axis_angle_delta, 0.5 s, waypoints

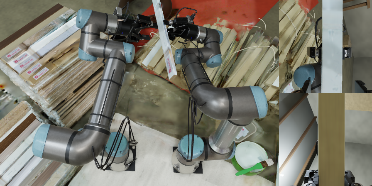R 423 -30 583, -20 89 41, 2 42 -91, 42. L 364 18 603, 20 -89 -41, -1 -43 91, 72. Camera -472 22 1418, 54 4 -84, 4 -100 -2

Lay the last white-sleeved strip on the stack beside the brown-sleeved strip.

right position: 0.0 0.0 0.0; rotation: 0.78 -0.28 0.56 0.2; gripper: 0.2
left position: 0.8 -4.3 -1.9; rotation: -0.49 -0.81 0.32 0.1; gripper: 7.2
